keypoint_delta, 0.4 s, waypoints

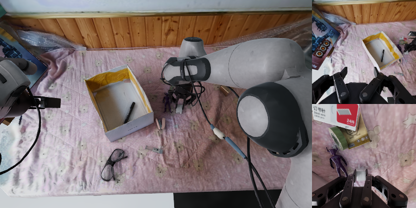R 119 823 431, -5 95 -31, 98 0 -17, 30. L -338 493 270, 2 89 45, 100 0 -4, 84. Camera 845, 0 88 48, 100 0 0

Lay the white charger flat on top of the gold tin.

R501487500530499496472500506 L546526538509504486500505496
